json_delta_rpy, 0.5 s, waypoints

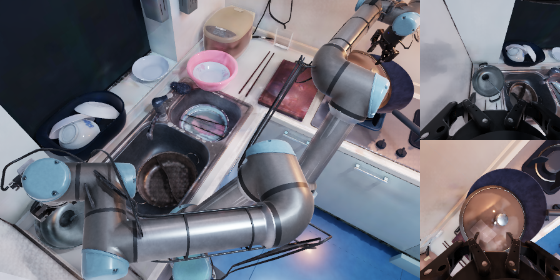R -152 -946 488, 16 -6 -98, -74 65 -16, 69. L 373 284 597, 45 -1 -89, 2 -100 2, 88. Camera -127 299 1315, 32 -46 -83, -82 -57 0

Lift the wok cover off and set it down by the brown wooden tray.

{"right": {"position": {"x": -52.7, "y": -4.0, "z": -30.7}, "rotation": {"roll": -2.0, "pitch": -11.8, "yaw": 0.6}, "grip": 0.86}}
